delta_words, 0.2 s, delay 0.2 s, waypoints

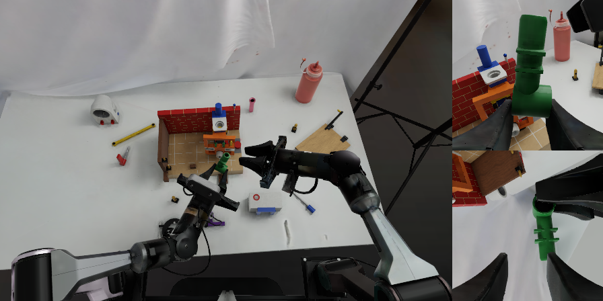R 48 628 277, -90 32 28, -38 -33 -86, 33. L -24 684 259, 37 27 89, 90 15 -42, 27. Camera 940, -1 91 42, 100 1 0

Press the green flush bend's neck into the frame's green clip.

R left 10 up 10 near 8 tipnear 1 tipleft 4 open 1 L right 0 close 27
